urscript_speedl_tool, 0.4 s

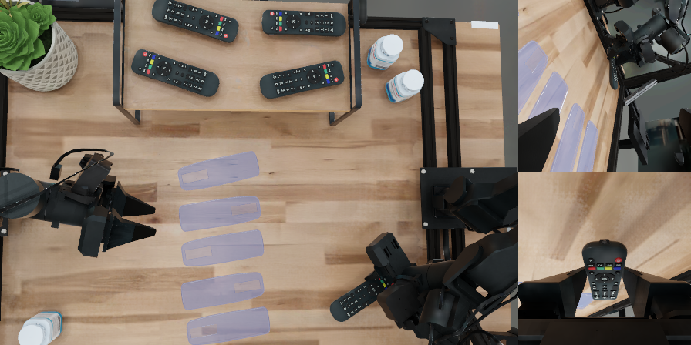R 297 795 -159, -41 88 -25, 51 0 -86, 42. L -119 682 -25, 95 25 -19, 16 -91 -37, 80. Camera 851, 9 99 8, 100 -9 0

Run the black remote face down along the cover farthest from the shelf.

speedl(in_tool([-0.002, 0.000, -0.004, 0.00, 0.00, 0.00]), a=5) # right
rq_move(255) # right
speedl(in_tool([-0.019, 0.007, 0.040, -0.10, -0.17, -0.44]), a=5) # left
rq_move(0) # left
